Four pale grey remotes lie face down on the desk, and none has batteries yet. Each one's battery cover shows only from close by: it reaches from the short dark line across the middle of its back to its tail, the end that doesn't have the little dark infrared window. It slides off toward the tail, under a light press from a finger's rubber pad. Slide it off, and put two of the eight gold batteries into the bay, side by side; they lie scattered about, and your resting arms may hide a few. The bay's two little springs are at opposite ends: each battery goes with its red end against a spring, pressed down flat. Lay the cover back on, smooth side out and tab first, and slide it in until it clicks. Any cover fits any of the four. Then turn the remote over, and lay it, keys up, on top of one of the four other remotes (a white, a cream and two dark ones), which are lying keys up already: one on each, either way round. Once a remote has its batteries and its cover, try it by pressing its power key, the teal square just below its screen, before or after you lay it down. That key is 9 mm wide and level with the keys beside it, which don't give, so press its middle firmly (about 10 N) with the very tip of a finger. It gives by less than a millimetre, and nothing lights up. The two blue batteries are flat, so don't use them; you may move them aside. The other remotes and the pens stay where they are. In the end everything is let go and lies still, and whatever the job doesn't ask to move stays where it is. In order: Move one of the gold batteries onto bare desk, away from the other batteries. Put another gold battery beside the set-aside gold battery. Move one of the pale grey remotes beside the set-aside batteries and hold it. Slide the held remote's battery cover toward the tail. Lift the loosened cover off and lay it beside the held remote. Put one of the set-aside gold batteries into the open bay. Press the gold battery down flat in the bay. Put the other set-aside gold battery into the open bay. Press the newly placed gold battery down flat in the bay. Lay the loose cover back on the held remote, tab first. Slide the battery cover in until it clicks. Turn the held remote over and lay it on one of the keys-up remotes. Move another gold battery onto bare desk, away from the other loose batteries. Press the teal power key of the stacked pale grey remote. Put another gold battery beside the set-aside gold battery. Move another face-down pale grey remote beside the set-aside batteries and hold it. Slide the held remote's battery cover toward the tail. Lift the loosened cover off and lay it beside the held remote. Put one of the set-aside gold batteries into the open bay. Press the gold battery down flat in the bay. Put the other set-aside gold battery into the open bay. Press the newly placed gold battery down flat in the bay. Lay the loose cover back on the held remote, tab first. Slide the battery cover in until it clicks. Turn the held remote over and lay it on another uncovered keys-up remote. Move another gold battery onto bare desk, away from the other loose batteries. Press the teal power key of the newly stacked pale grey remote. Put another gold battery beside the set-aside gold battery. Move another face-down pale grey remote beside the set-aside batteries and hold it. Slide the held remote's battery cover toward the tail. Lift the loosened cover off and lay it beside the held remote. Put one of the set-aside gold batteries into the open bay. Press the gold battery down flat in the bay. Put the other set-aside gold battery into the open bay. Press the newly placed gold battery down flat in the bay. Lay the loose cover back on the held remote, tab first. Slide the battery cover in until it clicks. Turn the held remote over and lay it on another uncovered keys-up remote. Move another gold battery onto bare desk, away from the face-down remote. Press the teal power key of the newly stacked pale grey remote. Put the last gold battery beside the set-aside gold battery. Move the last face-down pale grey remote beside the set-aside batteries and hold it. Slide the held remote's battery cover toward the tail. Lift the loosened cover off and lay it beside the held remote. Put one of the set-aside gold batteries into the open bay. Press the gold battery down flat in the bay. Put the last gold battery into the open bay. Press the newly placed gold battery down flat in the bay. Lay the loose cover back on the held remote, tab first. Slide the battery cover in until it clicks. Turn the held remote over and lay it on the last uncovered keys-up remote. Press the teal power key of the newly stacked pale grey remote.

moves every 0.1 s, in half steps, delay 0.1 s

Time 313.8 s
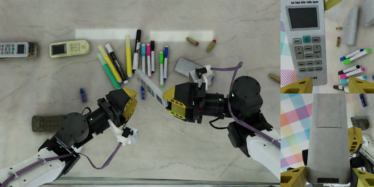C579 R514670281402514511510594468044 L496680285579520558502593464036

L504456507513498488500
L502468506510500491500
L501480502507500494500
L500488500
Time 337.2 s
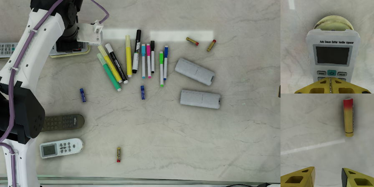C579 R610701290501600494598498478027 L444700330481598507511509401000

R521500532510488506500
R509496529509492504500
R505488528511494503500
R505486528511494503500
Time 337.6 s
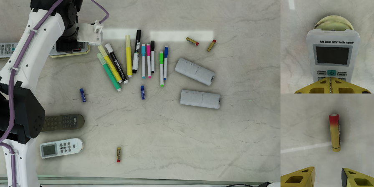C579 R614703291501600494598498481027 L444700330481598507511509401000

R505484526511494503500
R504484524509496504500
R504484524509496504500
R504484524509496504500
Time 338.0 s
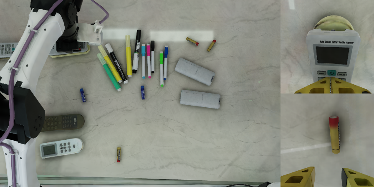C579 R614703292501600495598498482027 L444700330481598507511509401000

R501488518507496504500
R498494509505498505500
R497498503503500505500
R496500501
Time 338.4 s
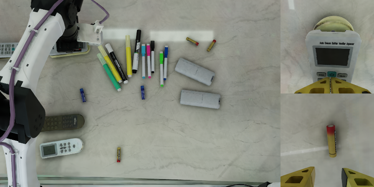C579 R615702294502600498599498484027 L444700330481598506511509401000

R496500501
R496500501
hold
hold
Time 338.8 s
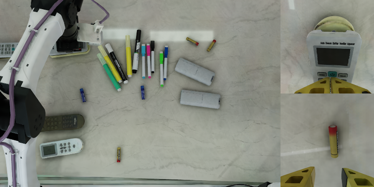C579 R615702295500600498599500484027 L444700330481598507511509401000

hold
R503506503500496500500 L499502498
R504512507500490500500
R508528514500484500500 L499506498
R512542522502482499500 L498510499
R514544521502486499500 L498516499
